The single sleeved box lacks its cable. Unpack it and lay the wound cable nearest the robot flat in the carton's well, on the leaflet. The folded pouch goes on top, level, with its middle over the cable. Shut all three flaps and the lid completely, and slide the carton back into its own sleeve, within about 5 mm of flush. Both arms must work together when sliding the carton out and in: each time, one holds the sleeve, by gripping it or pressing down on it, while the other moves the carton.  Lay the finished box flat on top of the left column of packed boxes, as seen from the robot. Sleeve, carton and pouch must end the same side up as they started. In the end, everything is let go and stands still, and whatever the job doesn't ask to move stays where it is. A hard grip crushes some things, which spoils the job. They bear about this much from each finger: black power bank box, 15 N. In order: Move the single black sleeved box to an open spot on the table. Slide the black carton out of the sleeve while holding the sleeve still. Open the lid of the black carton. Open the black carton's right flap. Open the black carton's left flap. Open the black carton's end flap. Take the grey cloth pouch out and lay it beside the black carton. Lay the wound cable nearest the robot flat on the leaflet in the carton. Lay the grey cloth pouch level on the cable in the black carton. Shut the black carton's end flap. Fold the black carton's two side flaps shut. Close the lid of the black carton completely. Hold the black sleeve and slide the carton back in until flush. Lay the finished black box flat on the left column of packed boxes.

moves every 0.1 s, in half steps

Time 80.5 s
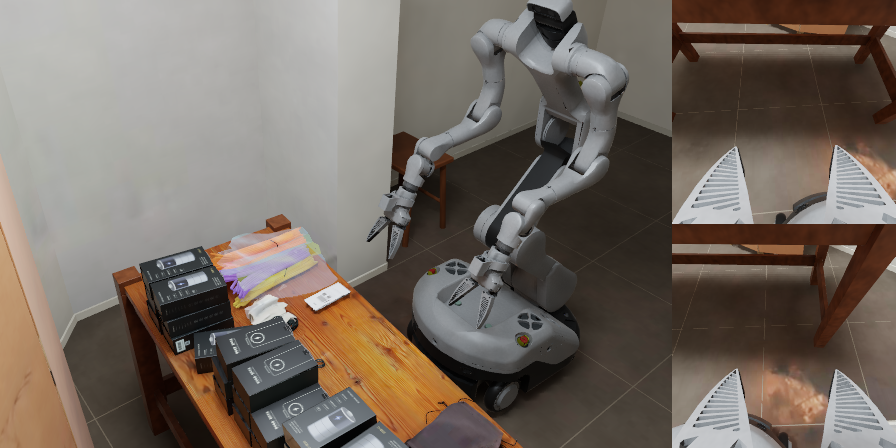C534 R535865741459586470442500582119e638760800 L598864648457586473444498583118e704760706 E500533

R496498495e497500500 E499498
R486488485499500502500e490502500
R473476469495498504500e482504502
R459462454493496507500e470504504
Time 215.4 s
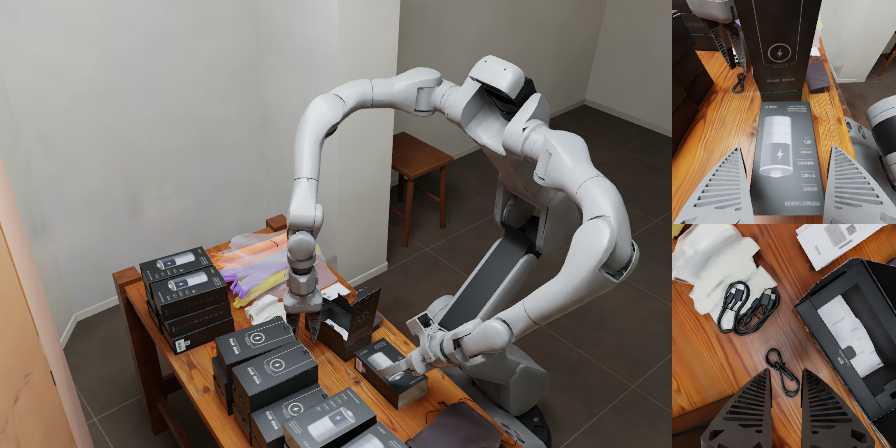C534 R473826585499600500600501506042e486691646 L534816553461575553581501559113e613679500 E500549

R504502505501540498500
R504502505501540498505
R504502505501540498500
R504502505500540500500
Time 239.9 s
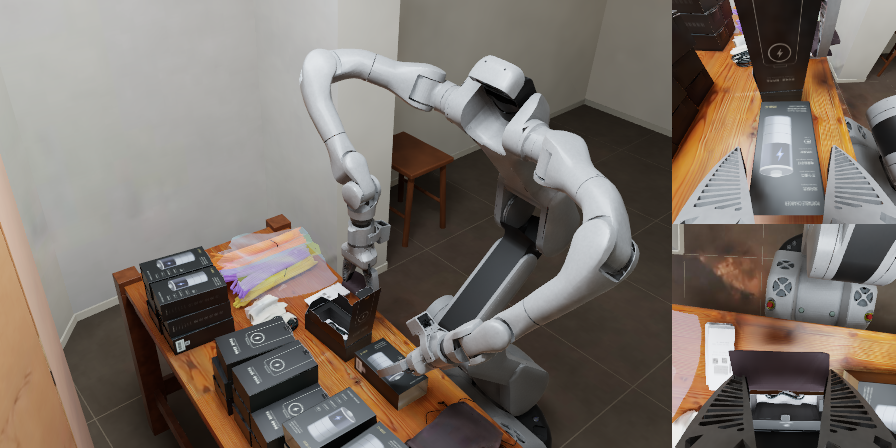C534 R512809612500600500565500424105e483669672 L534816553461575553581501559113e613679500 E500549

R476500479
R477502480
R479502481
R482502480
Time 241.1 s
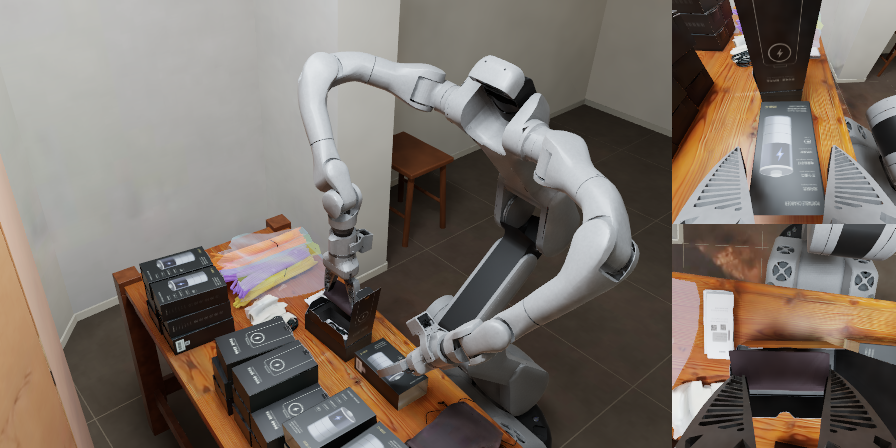C534 R499808601500600500565500424105e482670665 L534816553461575553581501559113e613679500 E500549

R490524490
R490528490
R488528492
R492520494
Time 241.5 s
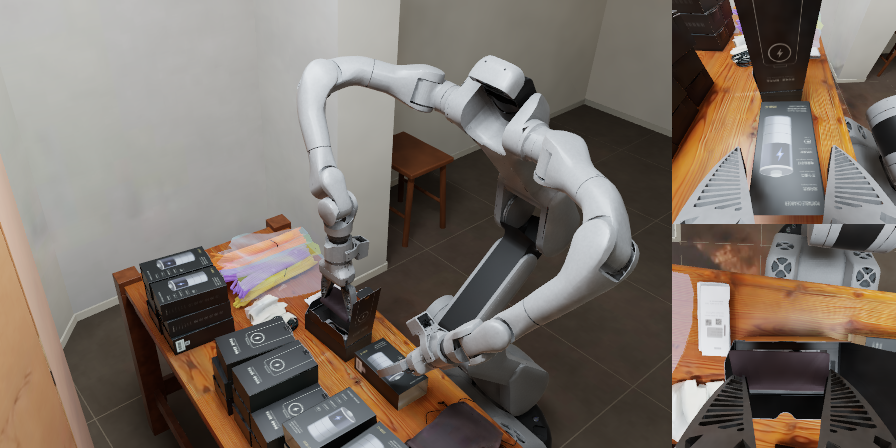C534 R497813600500600500565500424105e482673663 L534816553461575553581501559113e613679500 E500549

R495522497
R496528495
R498532496
R498528496
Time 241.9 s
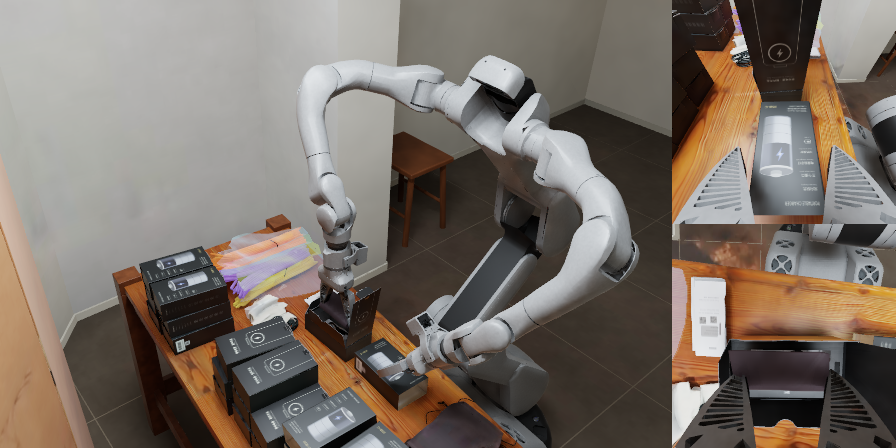C534 R496817599501600501565500424105e482676661 L534816553461575553581501559113e613679500 E500549

R497528498
R498532499
R500534500
R500536500
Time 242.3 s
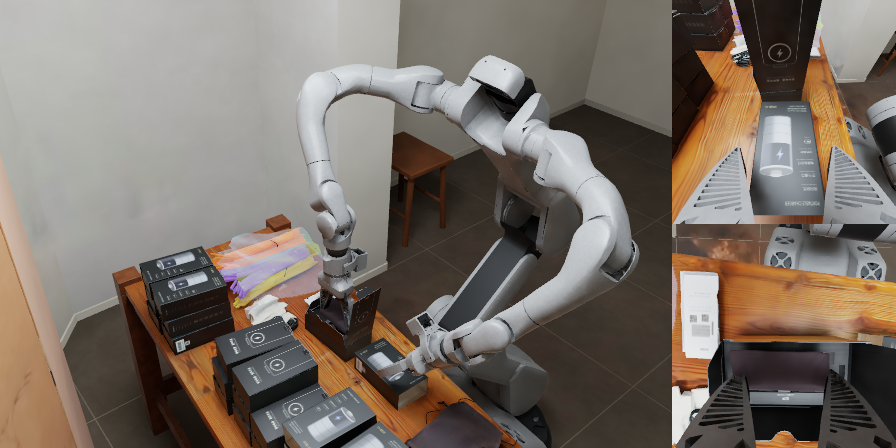C534 R496823598501600500565500424105e482680660 L534816553461575553581501559113e613679500 E500549

R499536502
R499534502
R498534503
R498526503
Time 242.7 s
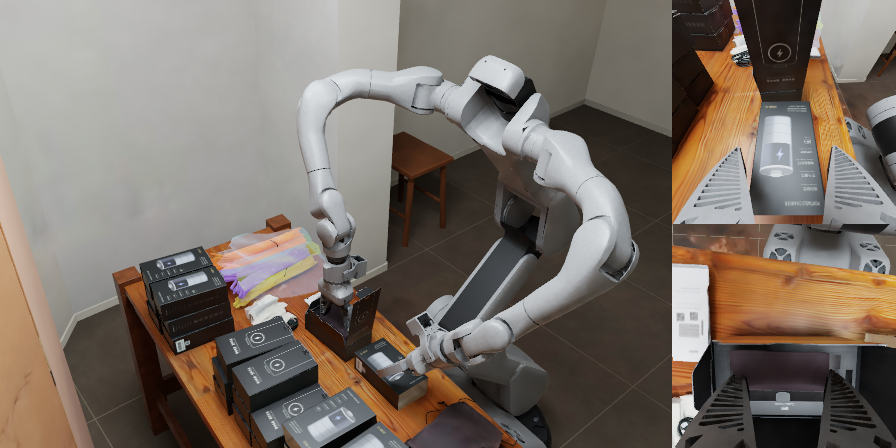C534 R496828598501600500565500424105e482684658 L534816553461575553581501559113e613679500 E500549

R499518504
R498512503
R498512503
R498510503500500500514
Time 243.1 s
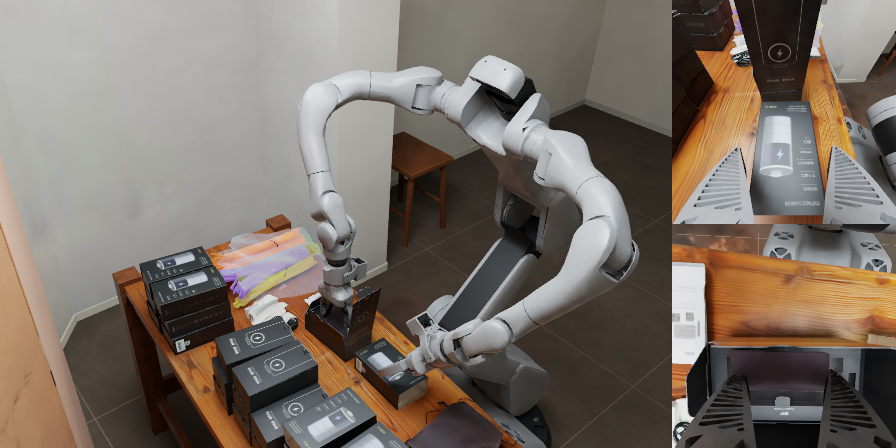C534 R497830598501600500565499424108e483685658 L534816553461575553581501559113e613679500 E500549

R498508503500500500509
R497506505
R497504505
R498504503
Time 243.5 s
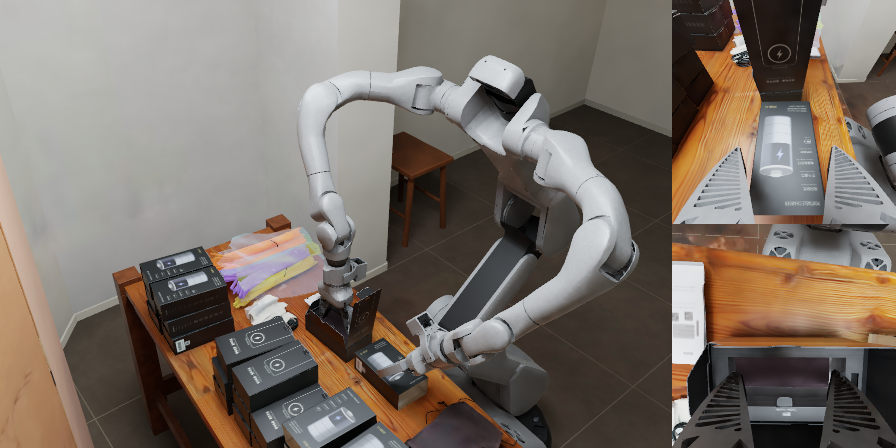C534 R496830598501600500565499424114e483685658 L534816553461575553581501559113e613679500 E500549

R498504503
R499492504
R501478503
R498468499
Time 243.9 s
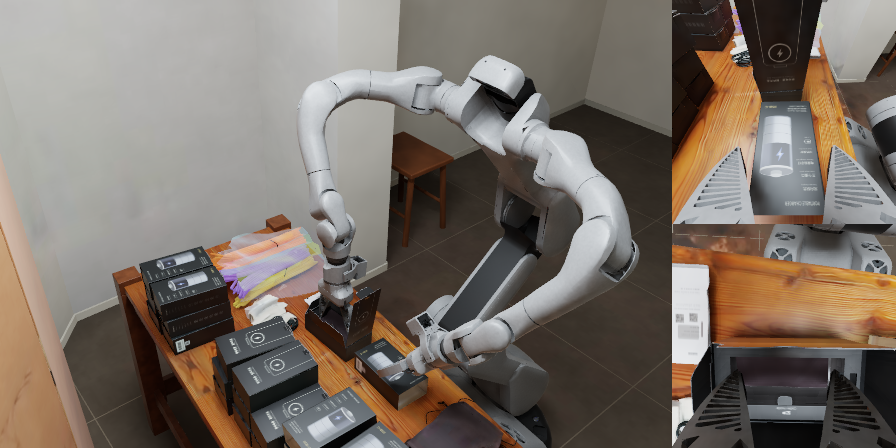C534 R496828599501600500566500425114e482684658 L534816553461575553581501559113e613679500 E500549

R499466497
R499464497
R499468497
R499468494499502502495
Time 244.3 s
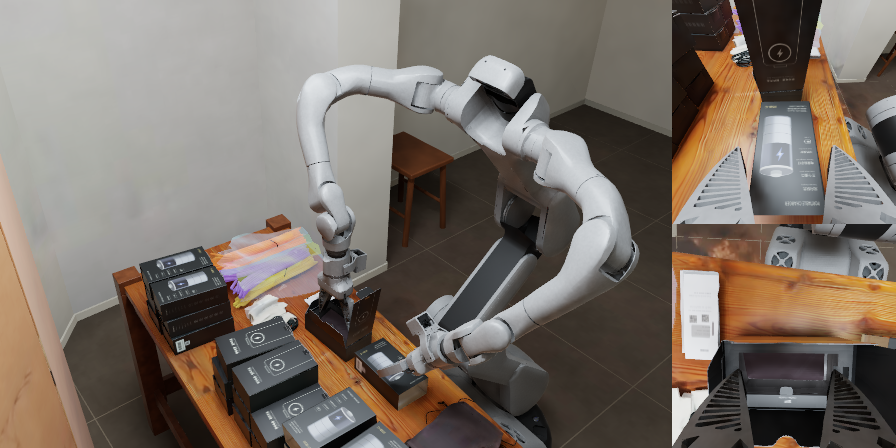C534 R496823599500600500566500424113e482680660 L534816553461575553581501559113e613679500 E500549

R501468496500502500495
R498466492500500500495
R500464493500500500495
R502476494497500501495
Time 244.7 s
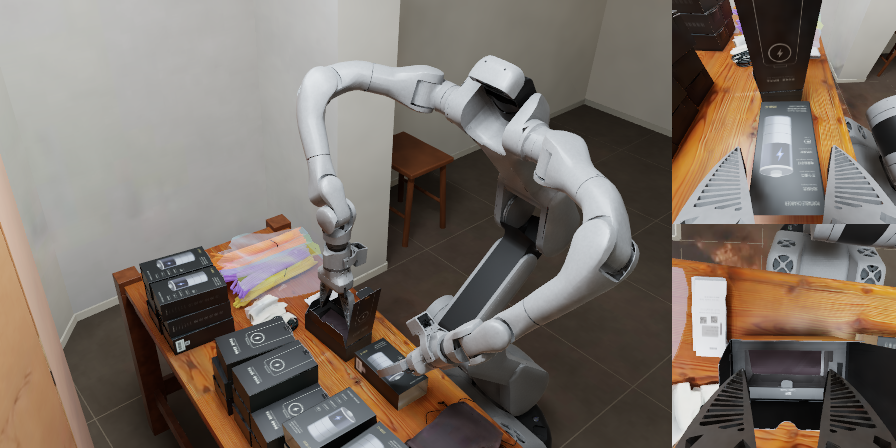C534 R496817599500600501565501424104e482676661 L534816553461575553581501559113e613679500 E500549

R501476496497500501495
R498472496500500500495
R496468499500502500495
R498466499498502499495
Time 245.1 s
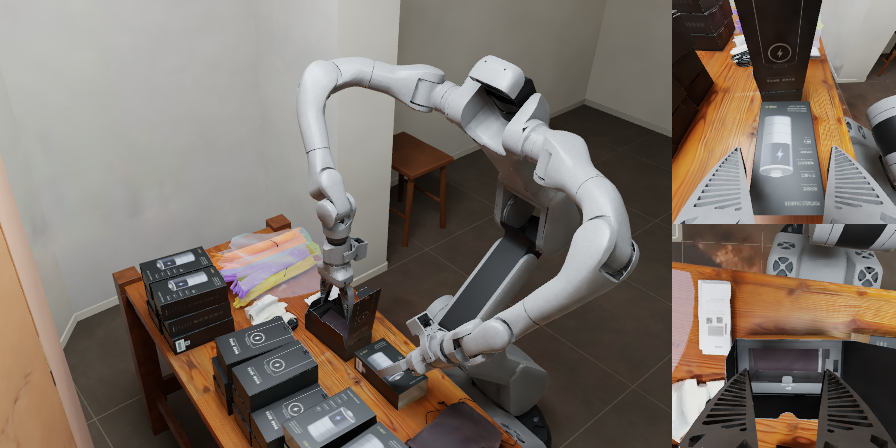C534 R496813600500600501565500424096e482673663 L534816553461575553581501559113e613679500 E500549

R499466497498500499495
R498466499500500500495
R501478498500500500495
R501490496499500502495
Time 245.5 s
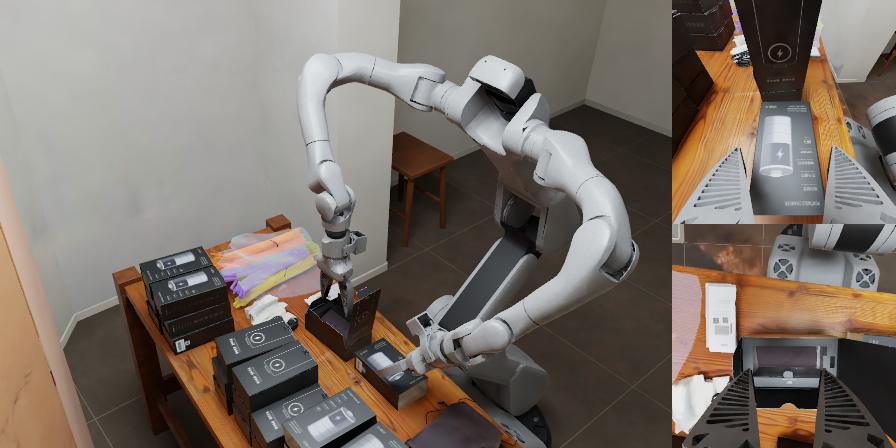C534 R496808600500600501565500424087e482670664 L534816553461575553581501559113e613679500 E500549

R502496497500500500495
R501496496500500500495
R501496496500500500495
R501496496498502499495
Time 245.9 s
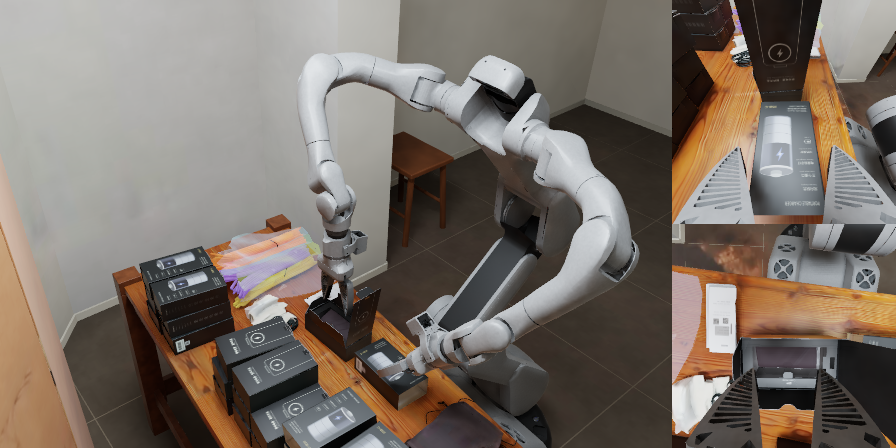C534 R496808600500600501565500424079e482670664 L534816553461575553581501559113e613679500 E500549

R499496497498502499495
R499496497500500500495
R501498498500500500495
R501500498500500500495
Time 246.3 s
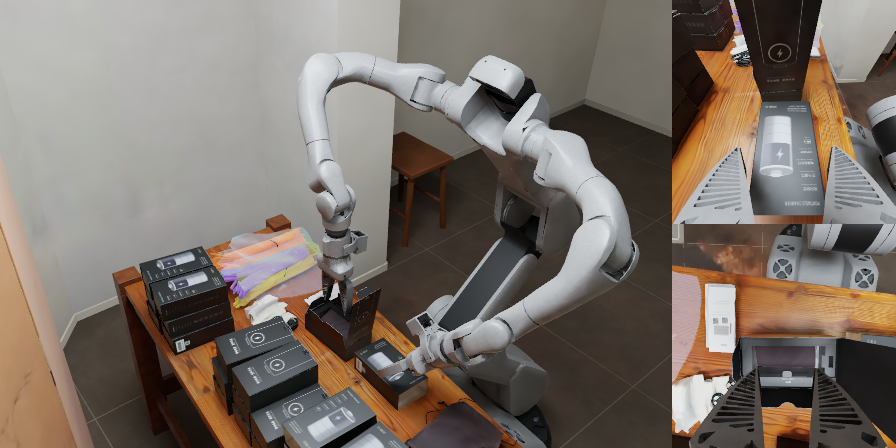C534 R496808600500600500565500424070e483670664 L534816553461575553581501559113e613679500 E500549

R500500500500500500495
R500500500500500500495
R500500500500500500495
R500500500500500500495
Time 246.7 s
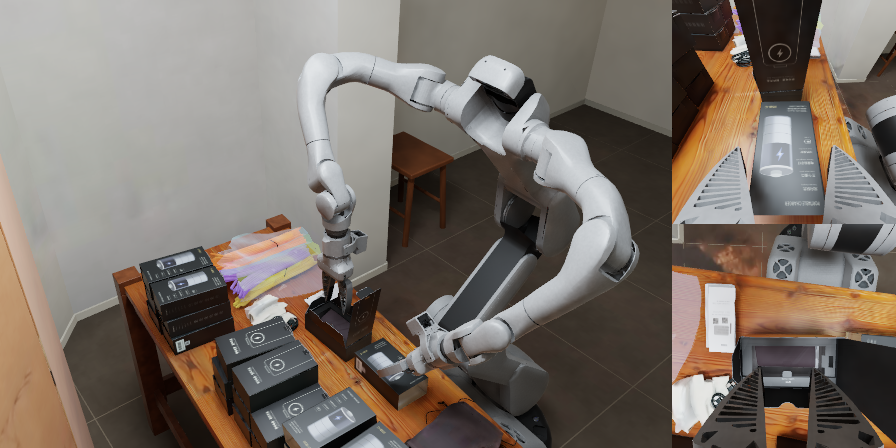C534 R496808600500600500565500424062e482670664 L534816553461575553581501559113e613679500 E500549

R500500500500500500495
R500500500500500500495
R500500500500500500495
R500500500500500500495
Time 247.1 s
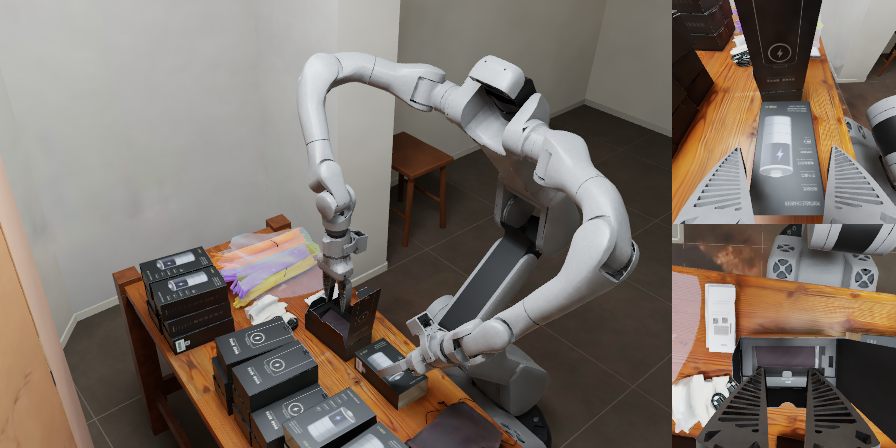C534 R496808600500600500565500424053e482670664 L534816553461575553581501559113e613679500 E500549

R500500500500500500495
R500500500500500500495
R500500500500500500495
R500500500500500500495
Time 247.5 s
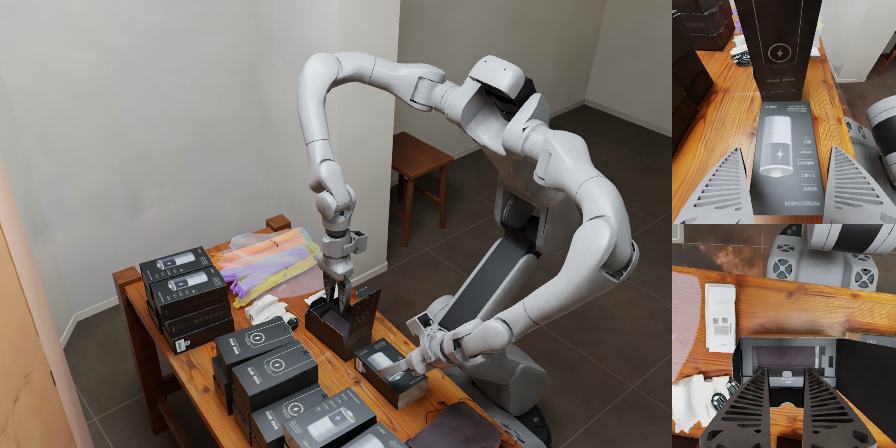C534 R496808600500600500565500424045e482670664 L534816553461575553581501559113e613679500 E500549

R500500500500500500495
R500500500500500500495
R500500500500500500495
R500500500500500500495
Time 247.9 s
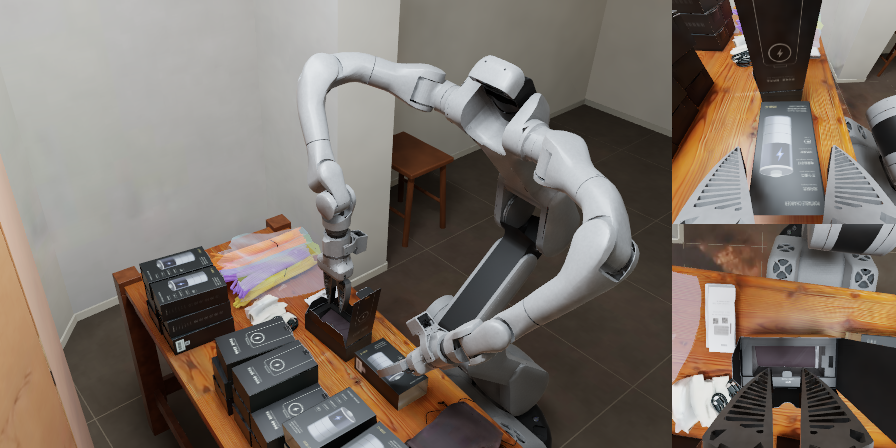C534 R496808600500600500565500424036e482670664 L534816553461575553581501559113e613679500 E500549

R500500500500500500495
R500500500500500500495
R500500500500500500495
R498500499500500500495
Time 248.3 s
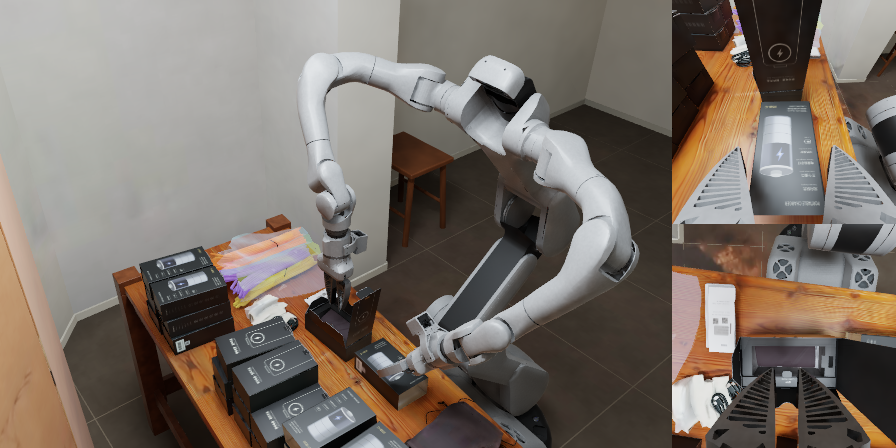C534 R496808600501600500565500424028e483670664 L534816553461575553581501559113e613679500 E500549

R498500499500500500495
R500500500500500500495
R500500500500500500495
R500500500500500500495
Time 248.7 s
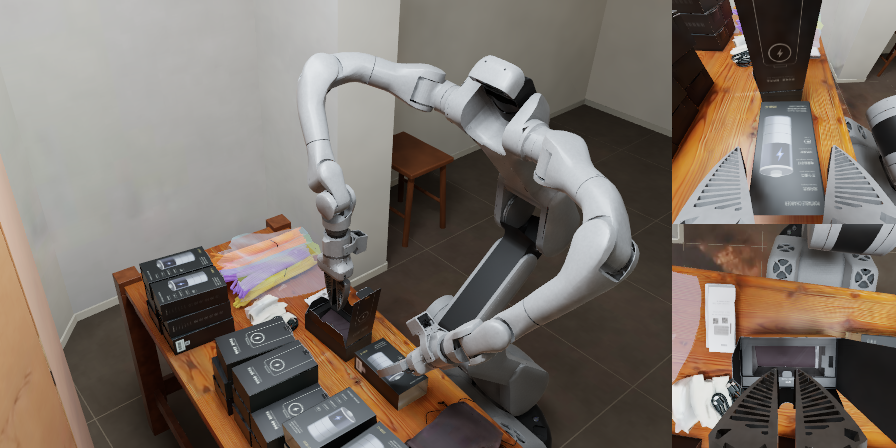C534 R496808600500600500565500424019e483670664 L534816553461575553581501559113e613679500 E500549

R500500500500500500495
R500500500500500500495
R500500500500500500495
hold
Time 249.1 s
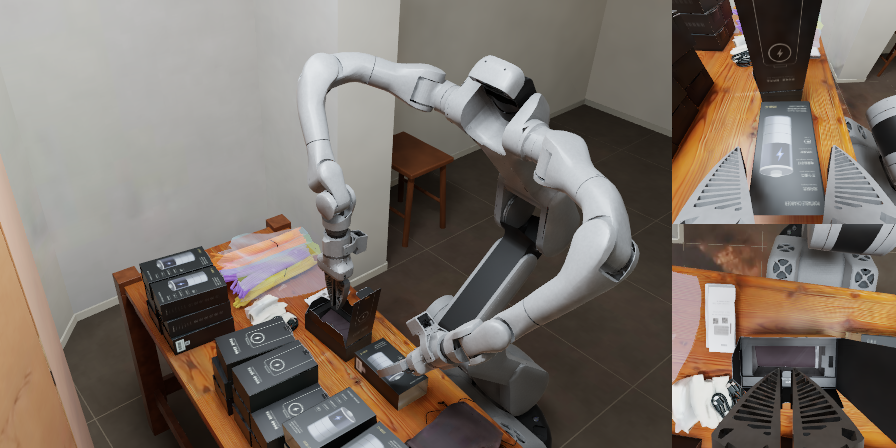C534 R496808600500600500565500424012e483670665 L534816553461575553581501559113e613679500 E500549

hold
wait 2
R501500498498502499500e499500502
R508500496498510496500e501498503
R517500492497522493500e501494503
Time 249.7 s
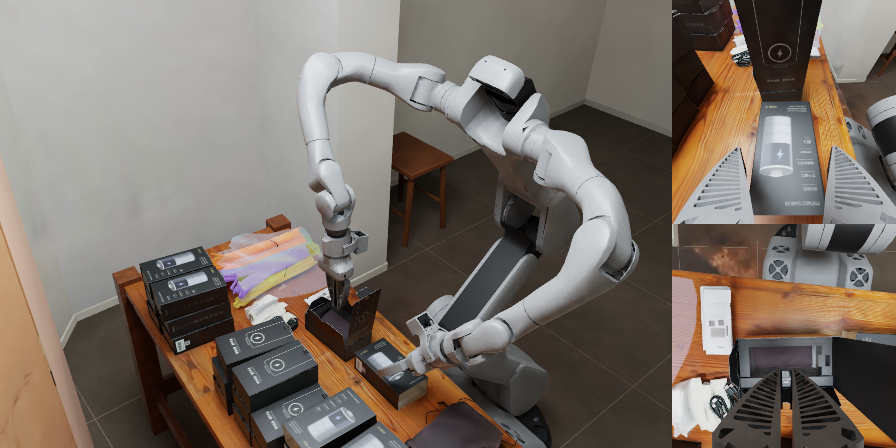C534 R497807599503600499561498421011e483669665 L534816553461575553581501559113e613679500 E500549

R520500489495534489500e501492506
R516498484495542487500e502488508
R505496482493550488500e502488508
R492498483495558489500e502486511
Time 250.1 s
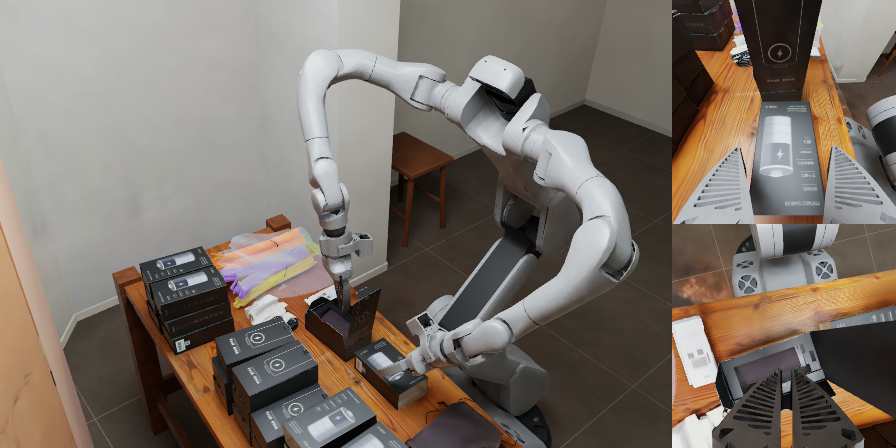C534 R501807596511599493532490406011e483667667 L534816553461575553581501559113e613679500 E500549

R480498487497564491500e502484511
R465500495499566494500e502484511
R451504508501568498500e504482512
R443506524504570501500e504482512
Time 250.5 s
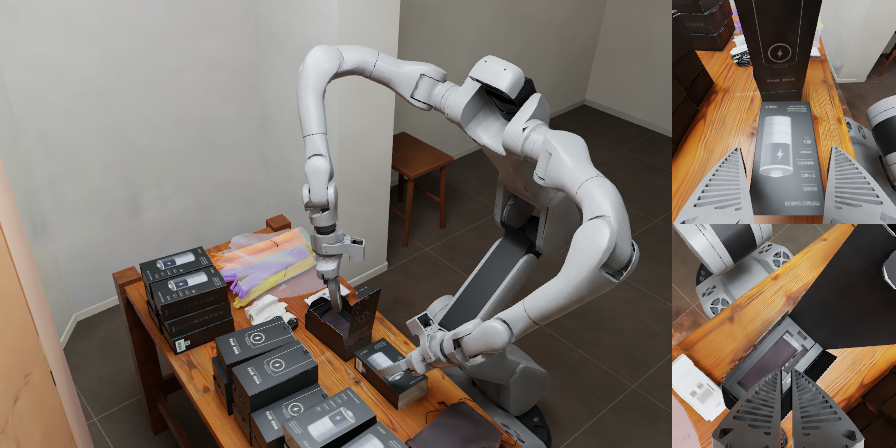C534 R495807596511599488483490402011e483664669 L534816553461575553581501559113e613679500 E500549

R437508539508566503500e504482512
R436508555511562505500e504484512
R442508567513558506500e504484512
R451508573513552506500e504486512
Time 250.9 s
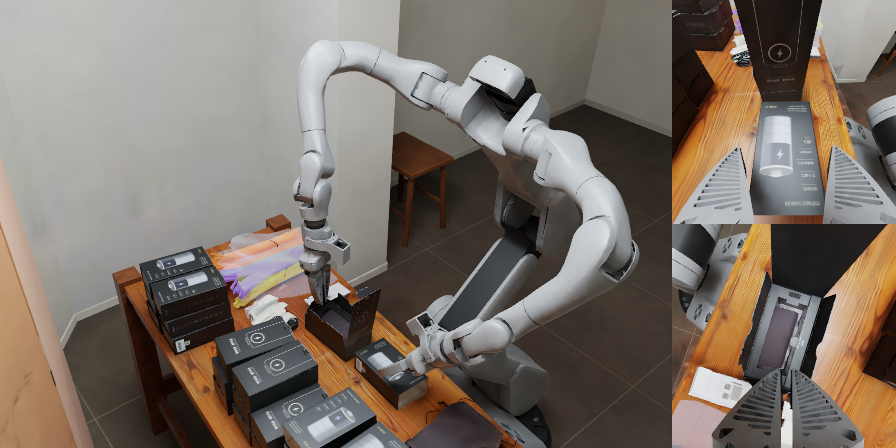C534 R484809607504600492442496418011e484661671 L534816553461575553581501559113e613679500 E500549

R459506574513544506500e504488512
R469502566513536506500e503490509
R478502553509526504500e501492506
R488502535506516502500e502496504
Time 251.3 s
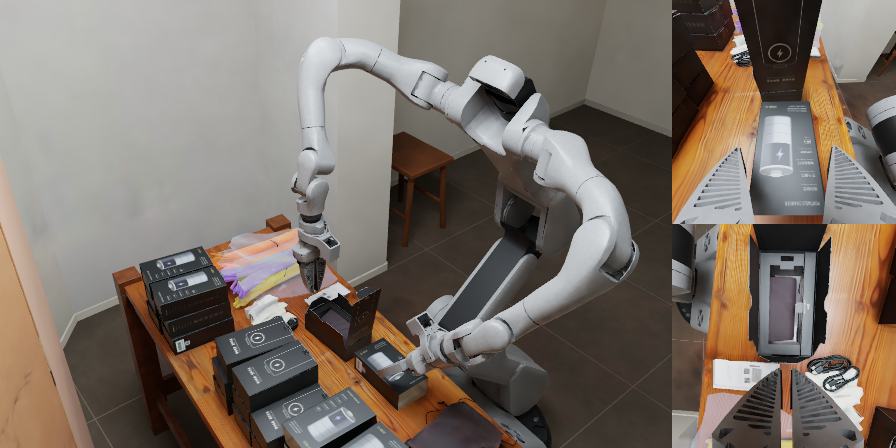C534 R479810619501600498425500434011e485659673 L534816553461575553581501559113e613679500 E500549

R493500517503506502500e500498500
R496500507
hold
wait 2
R497512505500500500495
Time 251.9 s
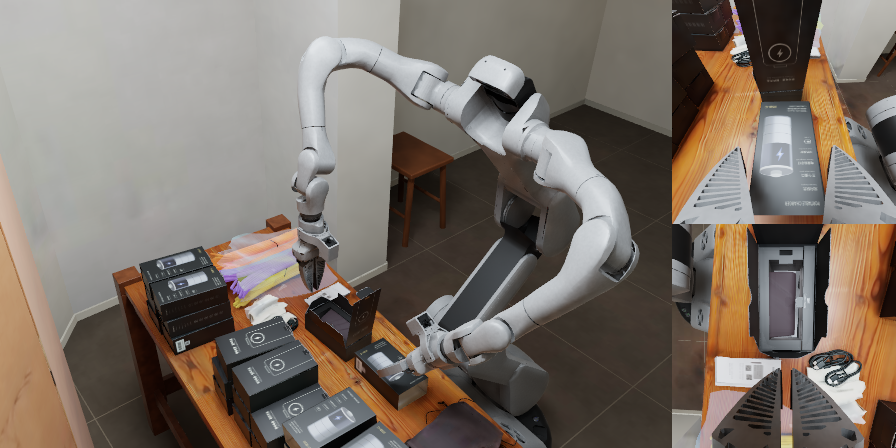C534 R478810620500600499424499435009e485659673 L534816553461575553581501559113e613679500 E500549

R496524507500500500495
R494532508501500498495
R498522506e494534515
R503522502e494536515
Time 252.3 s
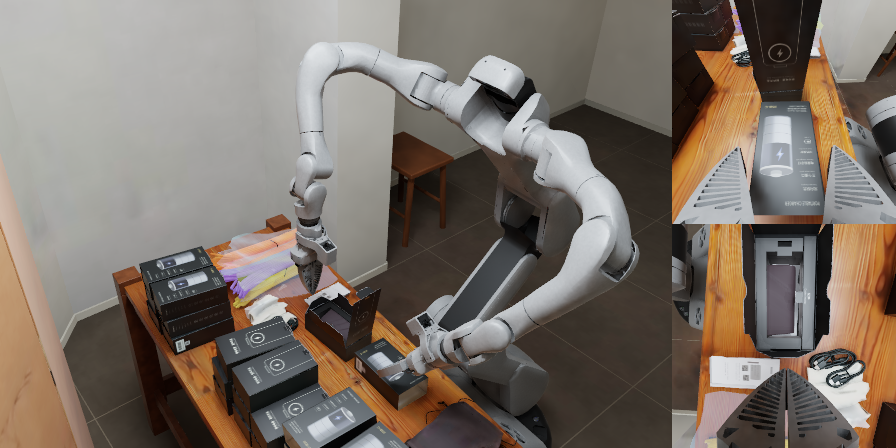C534 R477814621500600500424500435000e484663673 L534816553461575553581501559113e613679500 E500549

R506528502
R512522493
R513510485500498500504
R517506482
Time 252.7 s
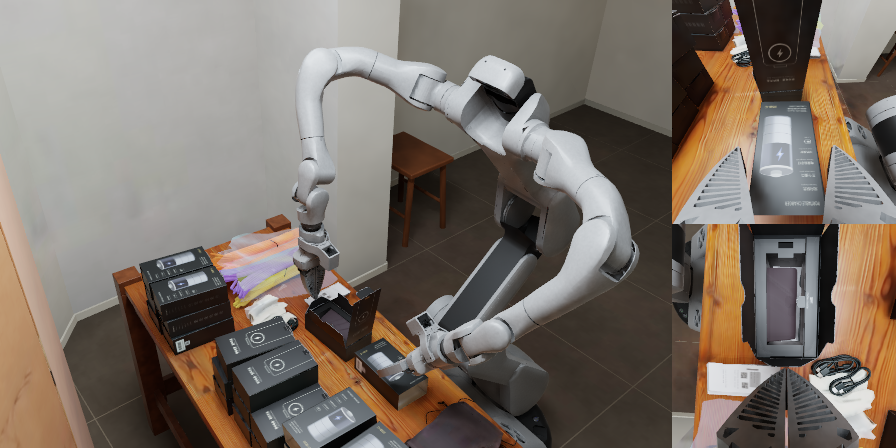C534 R479817619500600499424500435000e483667672 L534816553461575553581501559113e613679500 E500549

R517506482e497520493
R520512482e496524492
R521518487
R518518488
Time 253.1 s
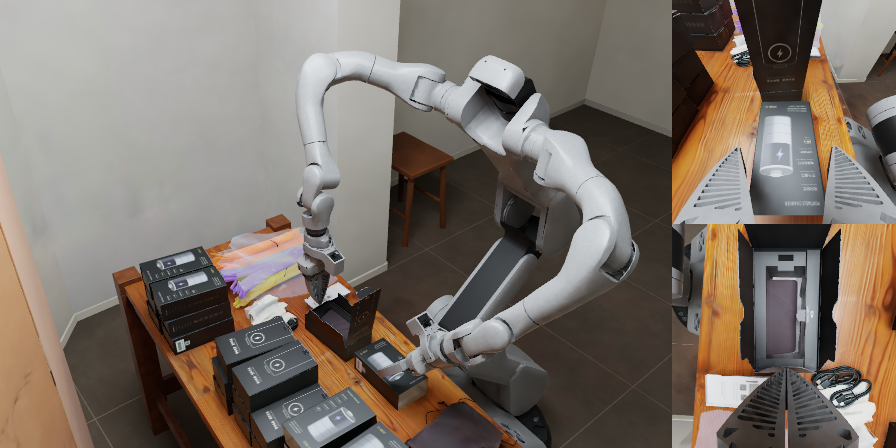C534 R483818615500600499424500435000e483670670 L534816553461575553581501559113e613679500 E500549

R511516491
R506516495
R505516496
R505516496
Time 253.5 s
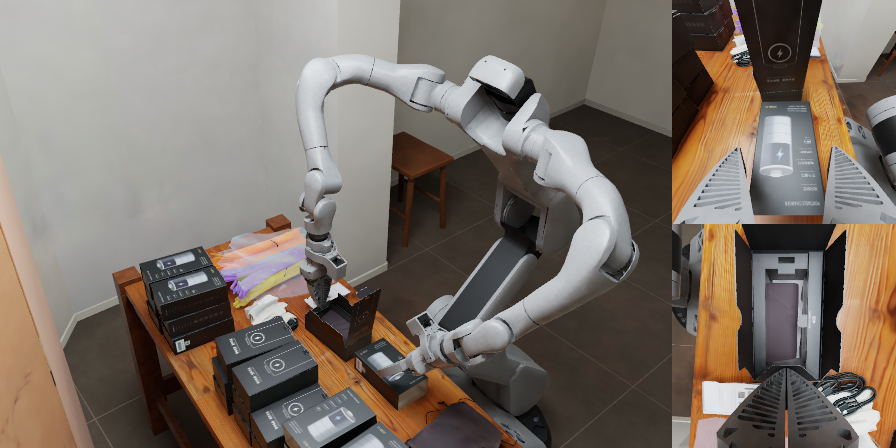C534 R484821614501600500424500434000e482672668 L534816553461575553581501559113e613679500 E500549

R504512498
R501508498
R501504498
R501504498
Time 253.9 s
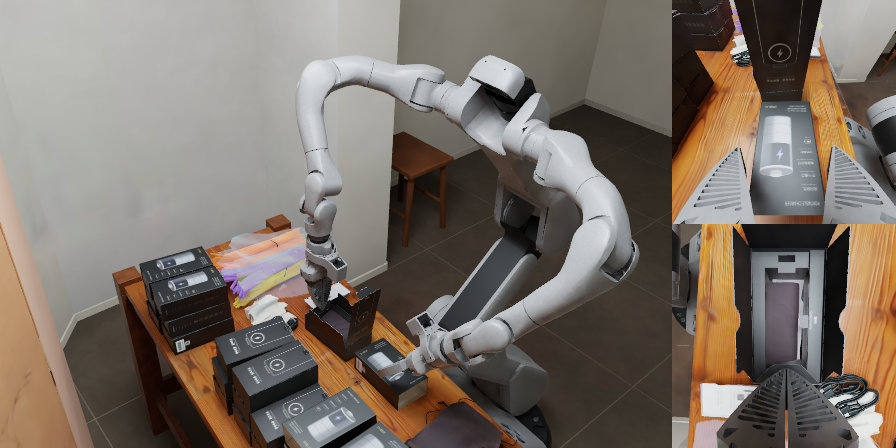C534 R484822614501600500424500435000e482673668 L534816553461575553581501559113e613679500 E500549

R501506498
R501506498
R503492495
R506480492
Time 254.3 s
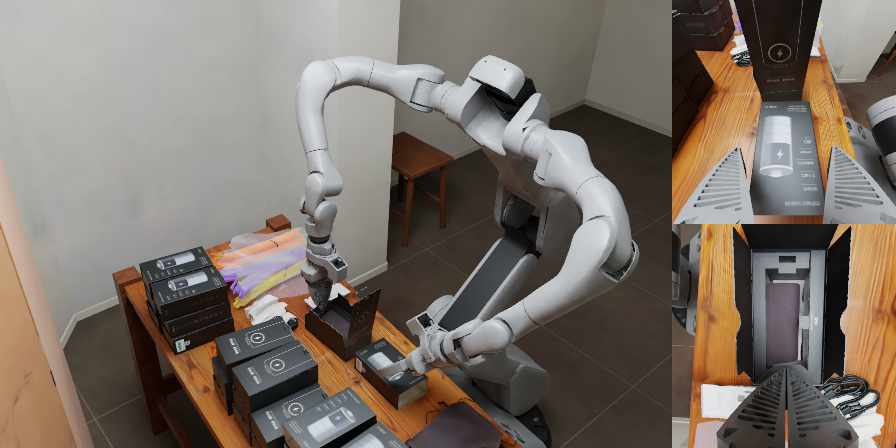C534 R485822614501600500424500435000e482673667 L534816553461575553581501559113e613679500 E500549

R506478492
R507476490499500502540
R508474488500500500540
R507472486500500500535
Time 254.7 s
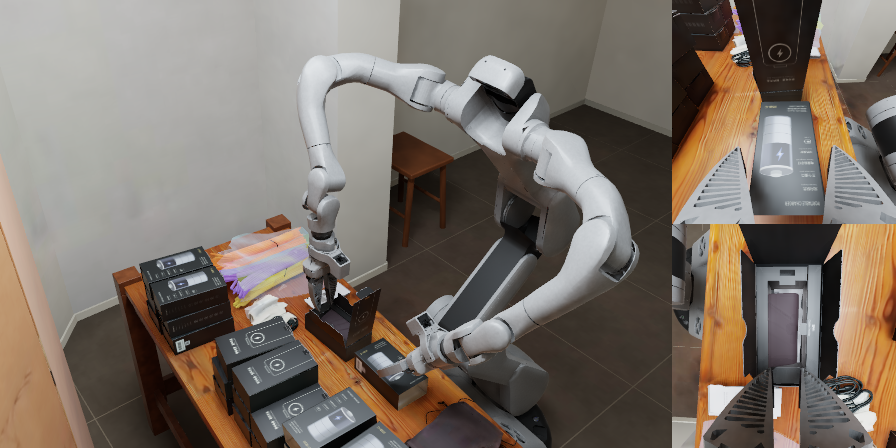C534 R486817612501600500424500435039e482670667 L534816553461575553581501559113e613679500 E500549

R507472486500500500515
R508472488499500502507
R508472488
R509472487
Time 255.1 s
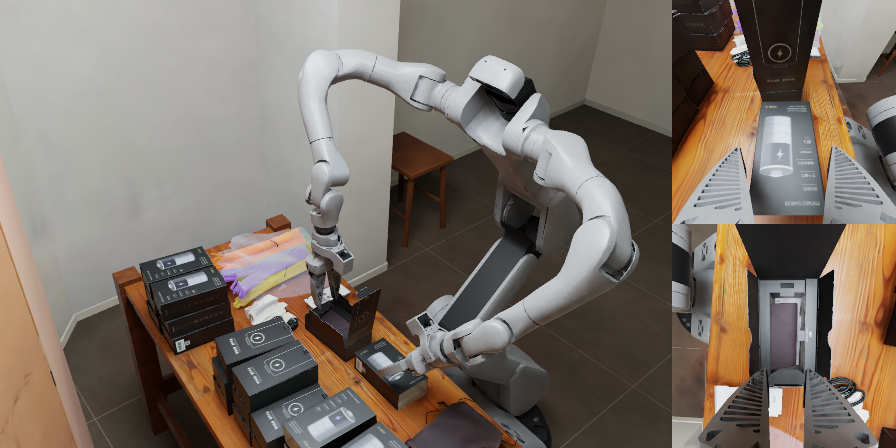C534 R488812610500600499424500435049e483667667 L534816553461575553581501559113e613679500 E500549

R506476487
R507486486500500500524
R510492485500500500524
R513496485500498500536
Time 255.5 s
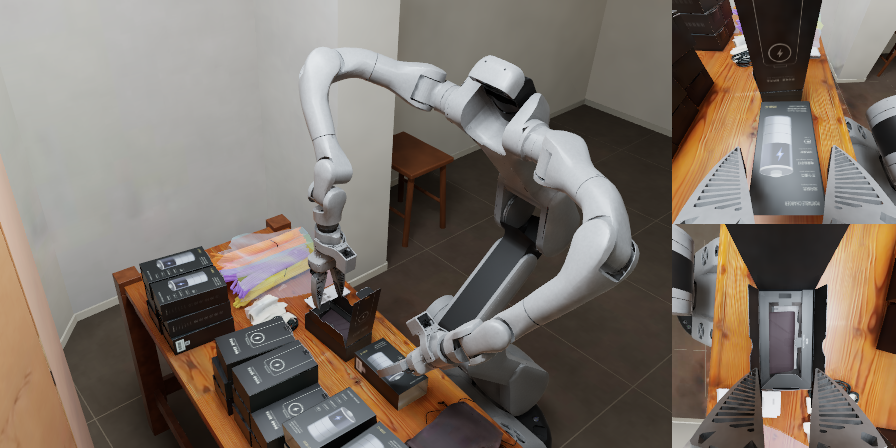C534 R490809606500600499424499435077e483666665 L534816553461575553581501559113e613679500 E500549

R515498486500498500526
R516500487501500498537
R516500487501500498526
R510510490502500501513
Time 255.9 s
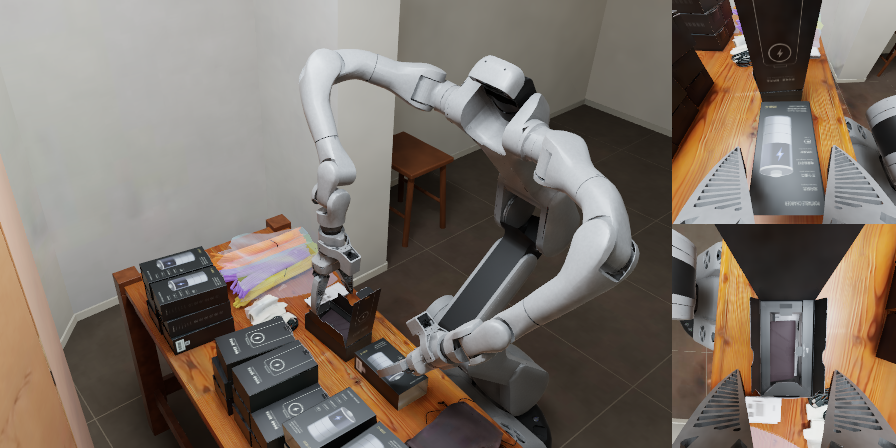C534 R493809603500600499424500435118e483667662 L534816553461575553581501559113e613679500 E500549

R506522495
R505528496
R507528497
R504520498498500499494
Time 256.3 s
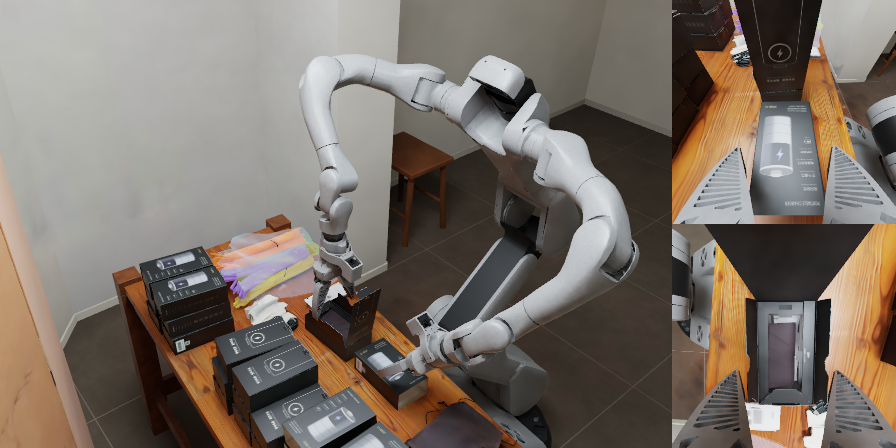C534 R493813603500600500424500435118e483670659 L534816553461575553581501559113e613679500 E500549

R504512498498500499494
R501508498500500500488
R500508500500500500488
R498512499500500500488
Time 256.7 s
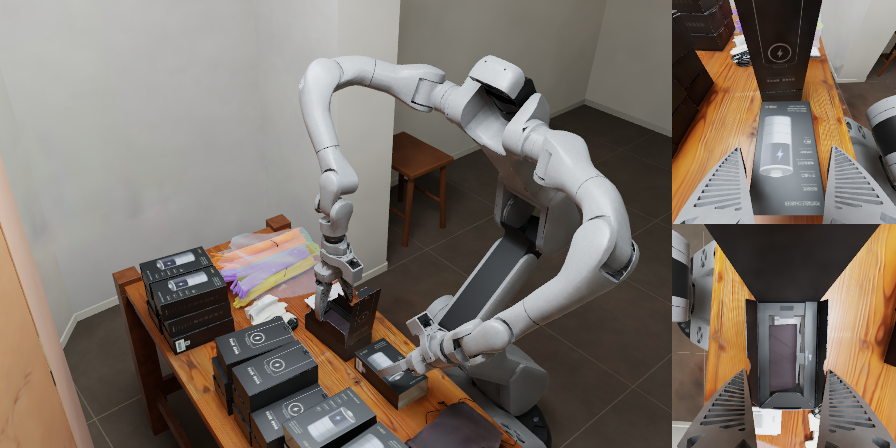C534 R494815603500600500424500435099e483671659 L534816553461575553581501559113e613679500 E500549

R498516499500500500488
R500518500500498500488
R501520498500498500488
R498520499500500500488
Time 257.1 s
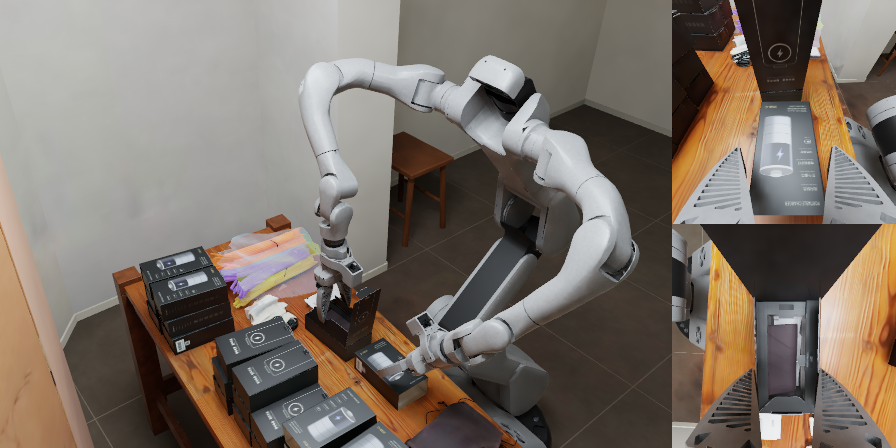C534 R494818603500600500424500435078e483673658 L534816553461575553581501559113e613679500 E500549

R500520500500500500488
R500512500500498500488
R500512500500498500488
R498514499500500500488
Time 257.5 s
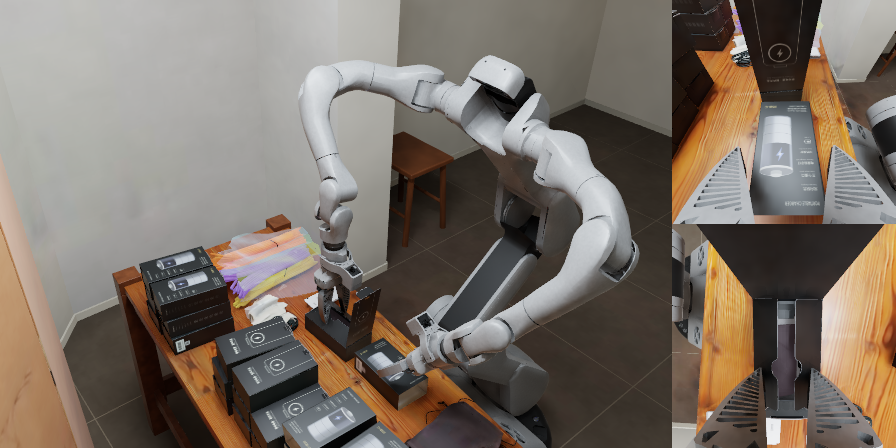C534 R494820602500600500424500435057e483675657 L534816553461575553581501559113e613679500 E500549

R499514502500500500488
R500510500500500500488
R500508500500498500488
R498508499498498499488
